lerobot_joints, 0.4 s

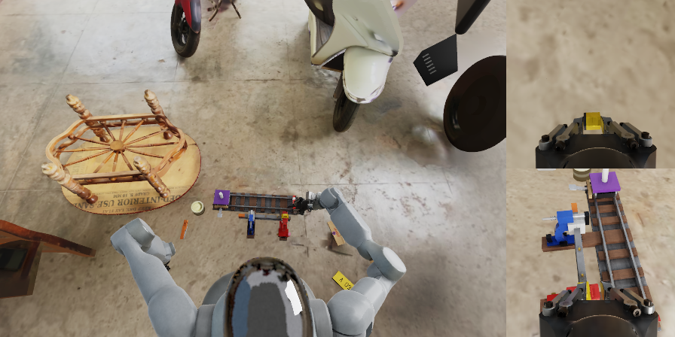R joints -22 48 -24 69 8 -14 -59, 509 -159 191, 10 57 -82, 99 -17 0, 20. L joints -10 -48 136 -71 105 -14 -2, 230 521 15, -12 23 -97, 88 48 0, 24. Camera 46 17 1541, 47 1 -88, 0 -100 -1
{"right_j1.pos": -21.6, "right_j2.pos": 48.4, "right_j3.pos": -23.9, "right_j4.pos": 69.0, "right_j5.pos": 7.9, "right_j6.pos": -13.6, "right_j7.pos": -58.6, "right_grip.pos": 21, "left_j1.pos": -10.2, "left_j2.pos": -47.9, "left_j3.pos": 135.7, "left_j4.pos": -70.9, "left_j5.pos": 105.2, "left_j6.pos": -14.1, "left_j7.pos": -2.5, "left_grip.pos": 25}

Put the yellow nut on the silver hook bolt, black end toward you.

{"right_j1.pos": -22.5, "right_j2.pos": 48.6, "right_j3.pos": -22.9, "right_j4.pos": 67.9, "right_j5.pos": 11.1, "right_j6.pos": -15.1, "right_j7.pos": -60.2, "right_grip.pos": 41, "left_j1.pos": -16.4, "left_j2.pos": -45.6, "left_j3.pos": 137.7, "left_j4.pos": -77.4, "left_j5.pos": 106.8, "left_j6.pos": -15.2, "left_j7.pos": -1.6, "left_grip.pos": 0}
